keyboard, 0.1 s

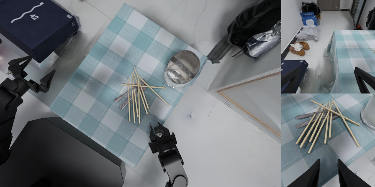R 63 859 -60, -28 67 69, 93 -1 38, 31. L -363 760 173, 51 37 78, 84 0 -55, 99. Camera 936, 0 100 9, 100 0 0

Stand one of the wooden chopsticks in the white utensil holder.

R> d17 w11 q4
